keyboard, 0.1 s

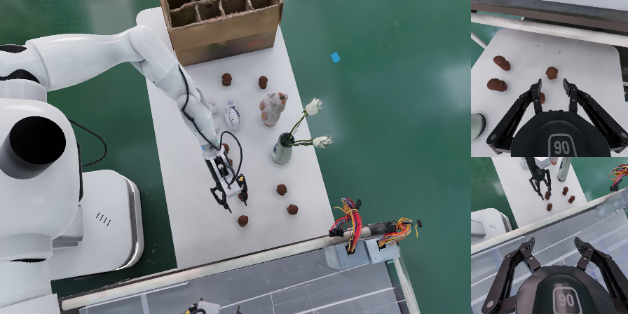R -40 995 -146, 20 85 48, 98 -13 -17, 95. L 5 1246 135, 31 71 -63, -90 0 -44, 54. Camera 1333, 0 97 24, 100 0 0

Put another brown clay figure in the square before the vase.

R> x1 L> a1 f3 s2
